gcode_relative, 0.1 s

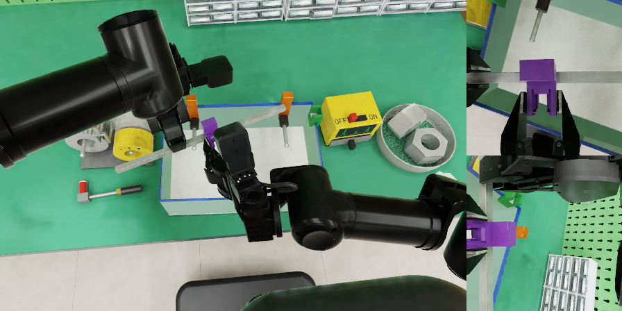R 471 61 234, 85 26 -45, 30 -96 0, 30. L 478 142 234, -16 -6 -99, -95 -27 17, 12. Camera 151 58 862, 41 -4 -91, -10 -99 0

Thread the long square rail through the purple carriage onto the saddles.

T1 G91 G1 X-1.5 Y3.2 Z-0.4 A0.0 B0.0 C0.0 S0.0
T2 G91 G1 X-0.8 Y0.5 Z0.1 A0.1 B0.2 C0.1 S0.0
